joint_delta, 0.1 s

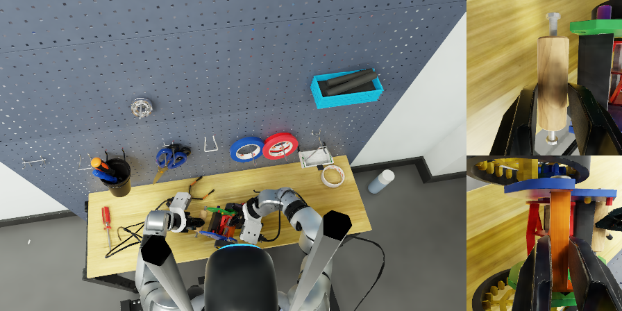R joints -69 -30 68 44 -23 -59 36, 252 -2 120, -20 58 -79, 23 81 54, 13. L joints -37 29 -5 19 -19 76 -44, 276 107 84, 15 -60 -79, -26 -79 55, 23. Camera 6 17 1128, 43 -3 -90, -4 -100 1

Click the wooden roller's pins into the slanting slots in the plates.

R500500500500500500500487 L493500511493496512503486
